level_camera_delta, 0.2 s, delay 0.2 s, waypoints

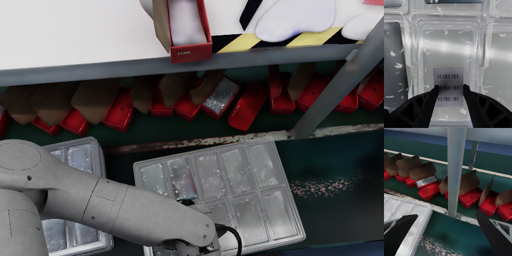R 418 524 180, -39 59 71, 89 3 46, 82. L 4 822 47, -1 100 3, 97 0 24, 35. Camera 877, 0 92 40, 100 0 0

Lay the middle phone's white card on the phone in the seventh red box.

L500501500501500500465
